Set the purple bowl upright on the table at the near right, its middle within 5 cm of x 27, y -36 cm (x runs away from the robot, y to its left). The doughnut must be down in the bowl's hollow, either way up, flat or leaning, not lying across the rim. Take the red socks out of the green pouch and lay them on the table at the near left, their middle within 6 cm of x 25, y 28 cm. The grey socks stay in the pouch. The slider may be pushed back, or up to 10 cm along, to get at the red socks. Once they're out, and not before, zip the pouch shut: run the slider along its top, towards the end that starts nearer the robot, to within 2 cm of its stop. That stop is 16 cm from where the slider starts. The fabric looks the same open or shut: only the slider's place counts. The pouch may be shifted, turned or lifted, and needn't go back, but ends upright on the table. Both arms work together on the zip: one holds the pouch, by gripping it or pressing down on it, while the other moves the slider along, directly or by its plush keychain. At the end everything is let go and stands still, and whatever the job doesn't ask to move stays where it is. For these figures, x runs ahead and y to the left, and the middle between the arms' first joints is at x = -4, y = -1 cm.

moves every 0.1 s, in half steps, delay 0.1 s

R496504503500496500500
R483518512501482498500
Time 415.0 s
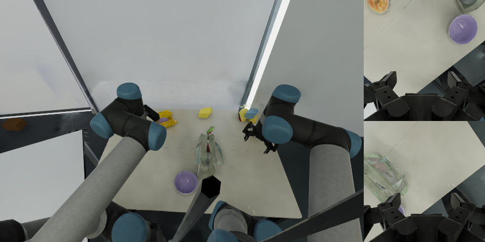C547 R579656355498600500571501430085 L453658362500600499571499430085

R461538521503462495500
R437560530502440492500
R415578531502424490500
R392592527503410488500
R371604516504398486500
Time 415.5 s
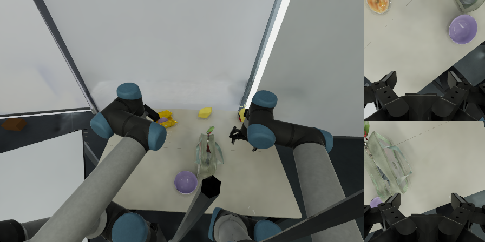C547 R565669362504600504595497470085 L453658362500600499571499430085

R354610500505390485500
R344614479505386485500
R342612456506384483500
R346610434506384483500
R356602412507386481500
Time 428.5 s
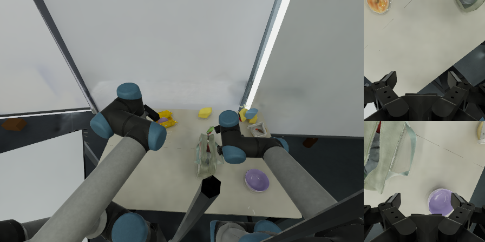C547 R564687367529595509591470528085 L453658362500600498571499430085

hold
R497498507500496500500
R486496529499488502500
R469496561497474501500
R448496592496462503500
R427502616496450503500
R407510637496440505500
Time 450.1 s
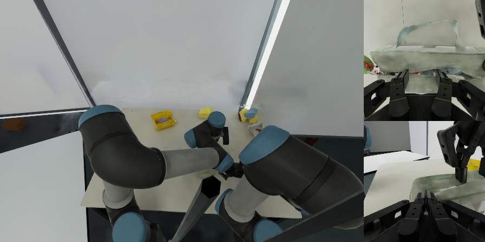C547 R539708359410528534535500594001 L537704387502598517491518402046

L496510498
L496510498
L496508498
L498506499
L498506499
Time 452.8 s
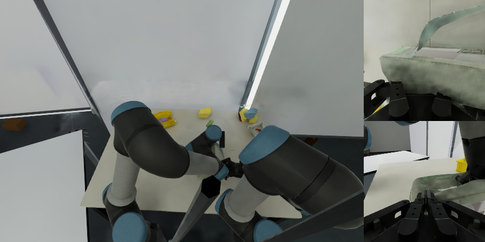C547 R539708359410527534535500594001 L538721405504590543492543410046

L501534503504500500500
L501534503
L499522502
L500510500
L499504497499500502460
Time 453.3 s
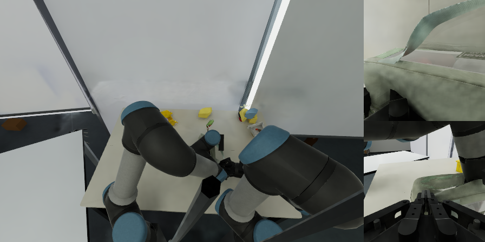C547 R539708359410527534535500594001 L538726406504589545492545411046

L499504497499500502460
L499502497499500502460
L498502499500502500461
L498502499500502500463
L501502498500500500463
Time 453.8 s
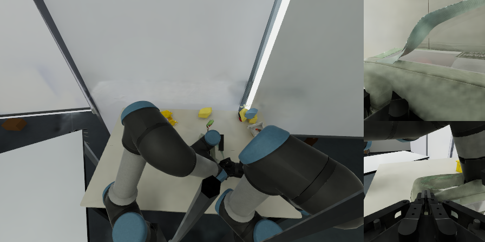C547 R539708359410527534535500594001 L538726406505589545492545411036

L501502498499500502464
hold
hold
hold
hold
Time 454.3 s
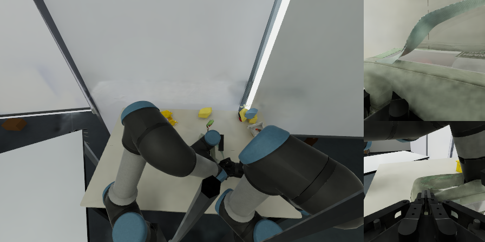C547 R539708359410527534535500594001 L538726406504589545491545411036

L500474491
L501446483
L503426470496500500490
L505428462494500499490
L504426460489500499490
L504422464487500500490
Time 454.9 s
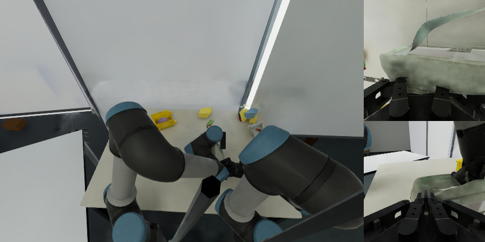C547 R539708359410527534535500594001 L538713399503591541491541409036

L504404478479500501490
L504388486477500502490
L504374497476500500490
L502370501478500501490
L480374495485490499490
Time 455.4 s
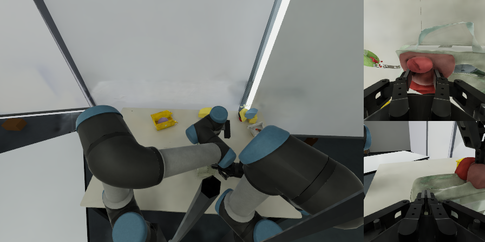C547 R539708359410527534535500594001 L538689396502597524491524403036

L458380485494482499490
L464424487499484497490
L486464496501494498490
L501494503
L502494501
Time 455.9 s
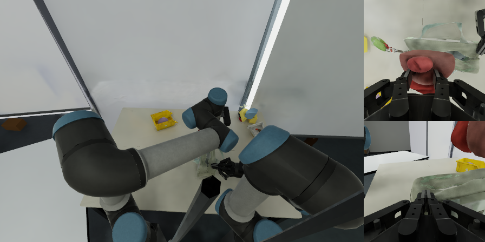C547 R539708359410527534535500594001 L533675394500598520498520402034

L500494500
L500494500
L500496500
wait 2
L487504500500496500490
L452520495500484500490
L400542488498466499490
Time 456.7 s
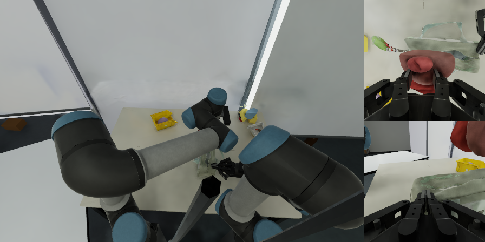C547 R539708359410527534535500594001 L530675393499598521501521402034

L350564476498448499490
L313580460498434499490
L287596441500426500490
L276604421500420500490
L276610403502420501490
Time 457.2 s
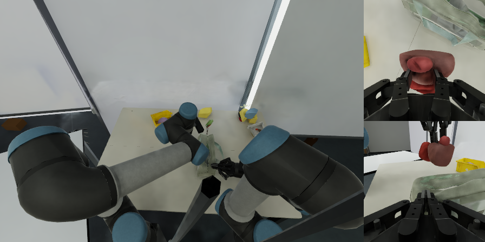C547 R539708359410527534535500594001 L488694383490598517549520415035

L293608391501422503490
L314602388503428504490
L348588395503438504490
L386570413504452502490
L430544443502470501490
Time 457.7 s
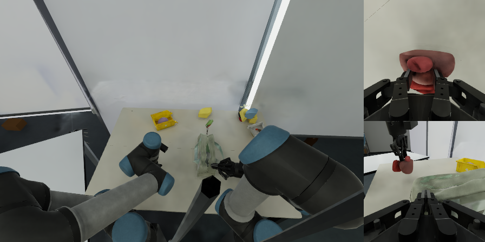C547 R539708359410527534535500594001 L448716359480597510585522453034

L468520474500486500490
L492504494
hold
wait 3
L498514499
L498526499
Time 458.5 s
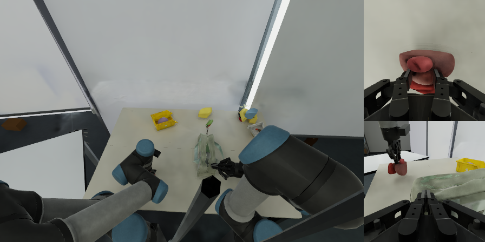C547 R539708359410527534535500594001 L444719356480597509588522458035

L498534499
L499522497
L499510497
L499502497500500500534
L500502500500502500534
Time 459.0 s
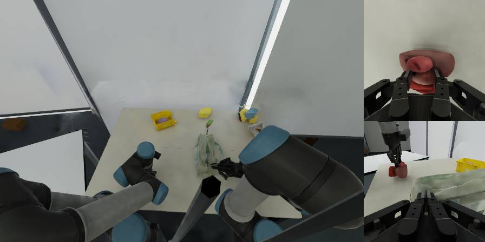C547 R539708359410527534535500594001 L444723356480597509588522459035

L500502500500502500534
L500500500500500500525
L500500500500500500512
hold
hold
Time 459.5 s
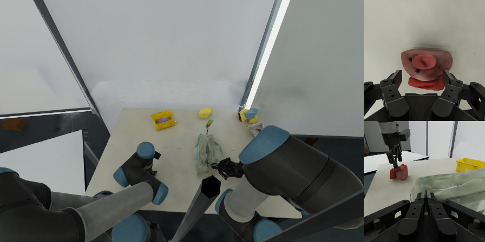C547 R539708359410527534535500594001 L444723356480597510588522458068

hold
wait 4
L501470498
L504440497
L505418498
L506418501
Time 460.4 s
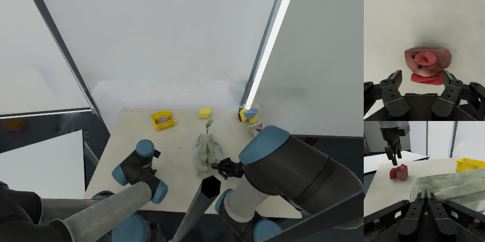C547 R539708359410527534535500594001 L444715355479597509588522458068

L504448502
L502478501
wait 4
L506494505
L520484518498506499500
L539468538496514498500
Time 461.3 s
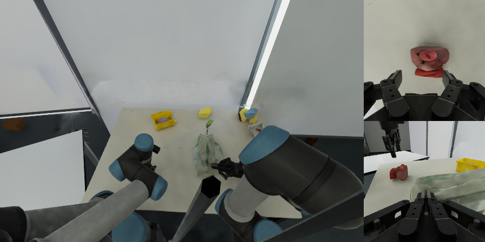C547 R539708359410527534535500594001 L446707356480597510588522457068

L560456559495524497500
L580444580492530498500
L599438595490536498500
L614434609488540497500
L630438619489546495500
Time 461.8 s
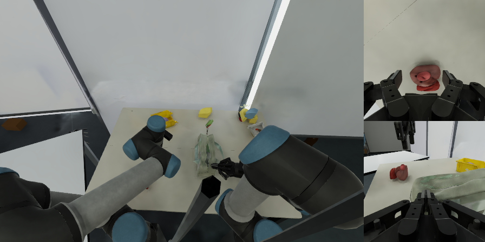C547 R539708359410527534535500594001 L465695375484598508575517436068

L642444626489548495500
L651452631489552495500
L656462633489552495500
L658476630492554494500
L656490624492552494500
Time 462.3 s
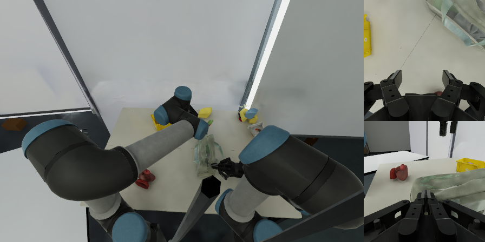C547 R539708359410527534535500594001 L499684405491600505544508411068

L651500616492552494500
L644510608492548494500
L631518593494546495500
L617526580494540495500
L602528566495536496500
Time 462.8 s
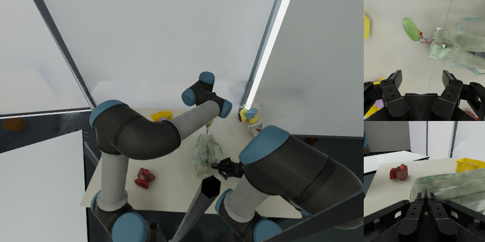C547 R539708359410527534535500594001 L531685429497600502507502400068

L582528552495528496500
L560522537497522496500
L536516522498514499500
L517508510500506500500
L505504503
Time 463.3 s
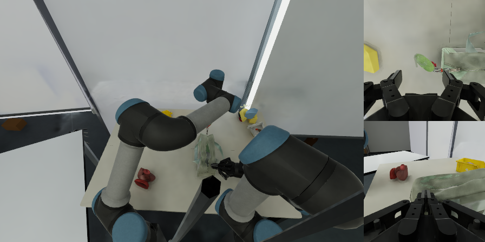C547 R539708359410527534535500594001 L544689437500600500492500400068

hold
hold
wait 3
L500514500500500500485
L499524497500500500485
L497534496500500500487
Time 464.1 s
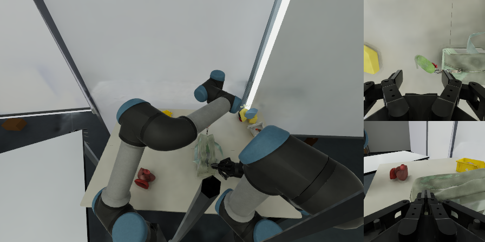C547 R539708359410527534535500594001 L544691437500600500492500400053

L497534496
L496524498
L498524499
L498528499
L498536499
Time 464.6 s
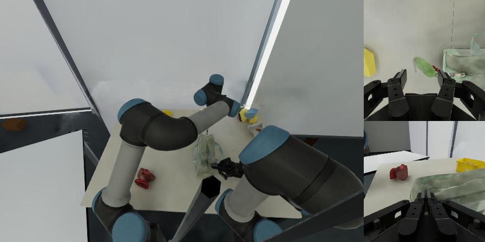C547 R539708359410527534535500594001 L544697437500600500492500400053

L496536498
L496524498
L498512499
L498504499
L498504499500498500460
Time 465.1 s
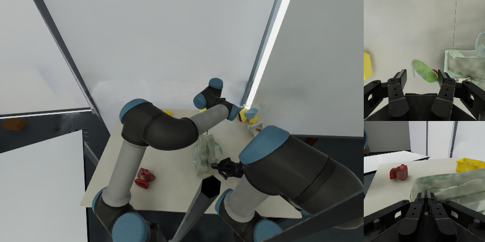C547 R539708359410527534535500594001 L543701437500600500492500400053

L498502499500498500460
L498502499500500500460
L498500499500500500466
L498500499500500500481
L498500499500500500483
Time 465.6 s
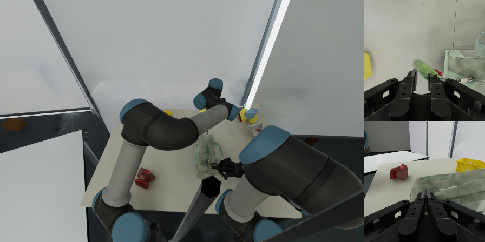C547 R539708359410527534535500594001 L543702436500600500492500400017

L498500499500500500483
L500500500500500500483
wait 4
L499498488
L498498477
L496498467
L498498466
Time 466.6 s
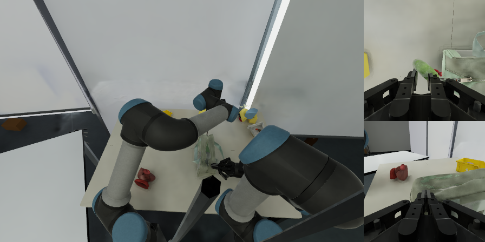C547 R539708359410527534535500594001 L543702433500600500492500400017

L498498466
L498498466
L497498468
L499498478
L499498478
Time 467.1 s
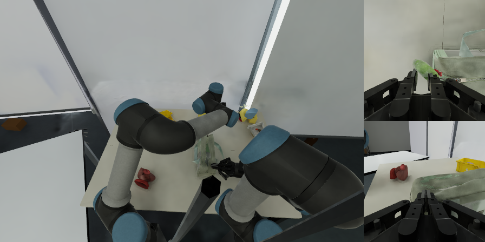C547 R539708359410527534535500594001 L542702426500600500492500400017

L499498473
L498498466
L498498466
L498498466
L498498466
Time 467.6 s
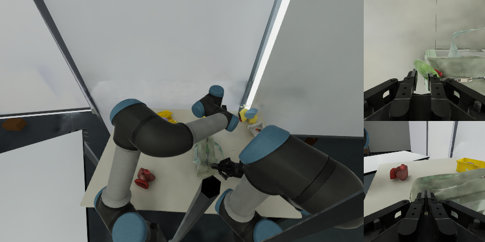C547 R539708359410527534535500594001 L542702419500600500492500400017

L498498466
L499498478
L499498478
L499498475
L498498466
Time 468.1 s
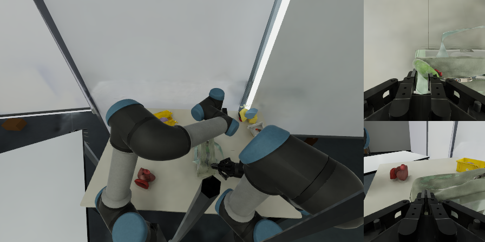C547 R539708359410527534535500594001 L541702413500600500492500400017

L498498466
L498498466
L498498466
L498498466
L499498478
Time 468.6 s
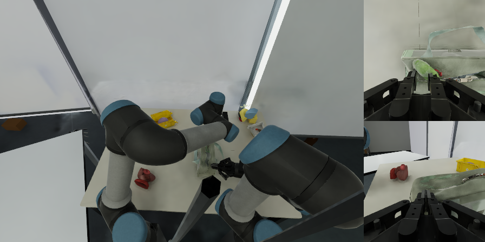C547 R539708359410527534535500594001 L541702406500600500492500400017

L499498478
L499498475
L498498466
L498498466
L498498466
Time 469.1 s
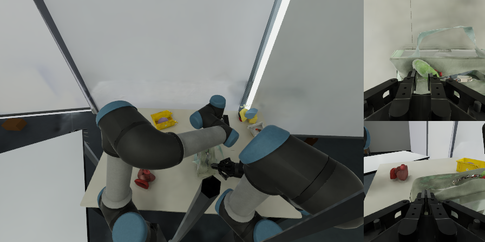C547 R539708359410527534535500594001 L540702399500600500492500400017

L497498468
L497498468
L498498477
L499498475
L497498474
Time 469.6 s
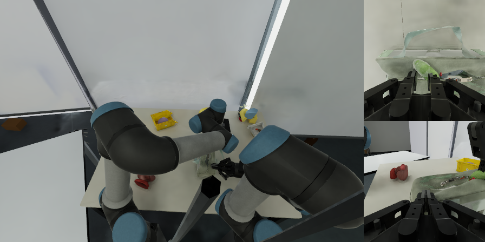C547 R539708359410527534535500594001 L540702393500600500492500400017

L497498468
L497498468
L498498466
L498498466
L497498468
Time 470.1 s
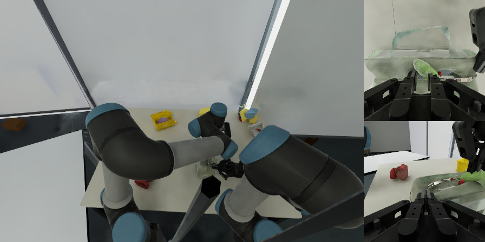C547 R539708359410527534535500594001 L539702386500600500492500400017

L498498477
L499498488
hold
L500498500500500500534
L500498500500500500534
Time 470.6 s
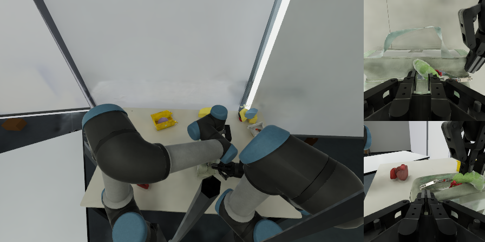C547 R539708359410527534535500594001 L539702383500600500492500400017

L500498500500500500534
L500498500500500500523
L500498500500500500510
hold
hold
